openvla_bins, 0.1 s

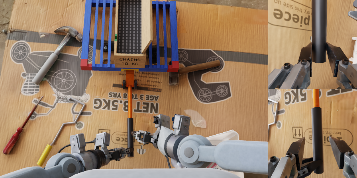R 15 155 1120, -51 -4 86, 84 18 51, 42. L -16 216 1142, 63 -3 78, 75 -25 -61, 22. Camera 1219, 0 -25 -97

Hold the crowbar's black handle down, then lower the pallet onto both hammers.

127 129 130 128 128 129 105 128 128 128 128 129 127 0
